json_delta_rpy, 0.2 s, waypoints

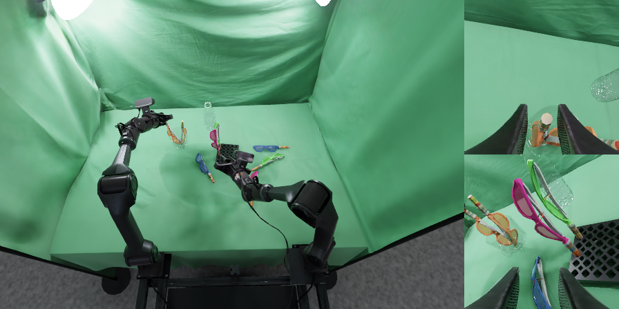R 360 10 141, 83 42 -37, 14 -80 -59, 27. L 557 289 173, 68 -22 -70, -2 -96 28, 28. Camera -170 -18 1026, 53 0 -85, -2 -100 -2

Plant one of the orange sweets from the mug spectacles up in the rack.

{"right": {"position": {"x": -12.9, "y": -9.1, "z": 24.0}, "rotation": {"roll": 11.9, "pitch": 2.9, "yaw": -0.3}}, "left": {"position": {"x": -0.1, "y": 0.1, "z": 0.2}}}
